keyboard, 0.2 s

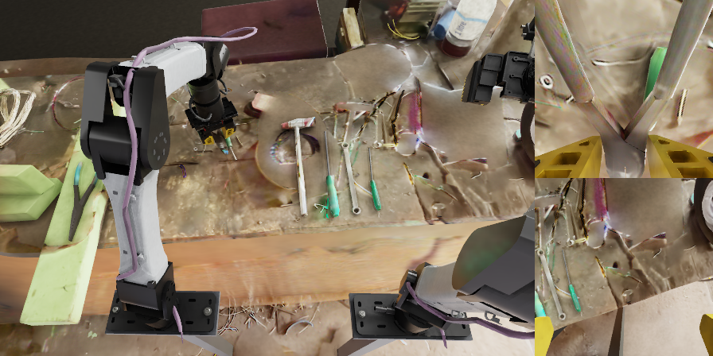R 348 410 369, 12 90 42, 96 0 -27, 94. L -146 663 514, 1 100 0, 90 -1 43, 28. Camera 710, -4 86 51, 100 4 0

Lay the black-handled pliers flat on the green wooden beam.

L> f1 s1 x28
